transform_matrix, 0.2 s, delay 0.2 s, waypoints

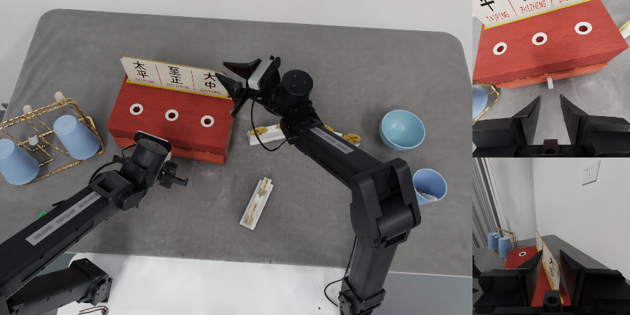R 477 30 238, 48 88 -2, 88 -48 1, 33. L 295 179 98, 59 -4 -81, -25 -96 -13, 35. Camera -1 -8 876, 38 0 -92, 5 -100 2
right matrix: 0.004 0.876 0.483 0.477 0.023 -0.483 0.875 0.030 1.000 0.008 -0.022 0.238; gripper: 0.033
left matrix: 0.767 -0.249 0.591 0.295 -0.279 -0.959 -0.043 0.179 0.577 -0.132 -0.806 0.098; gripper: 0.035

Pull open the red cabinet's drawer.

right matrix: 0.006 0.871 0.491 0.477 0.020 -0.491 0.871 0.030 1.000 0.004 -0.021 0.238; gripper: 0.034
left matrix: 0.787 -0.138 0.601 0.307 -0.121 -0.990 -0.069 0.180 0.605 -0.019 -0.796 0.067; gripper: 0.036
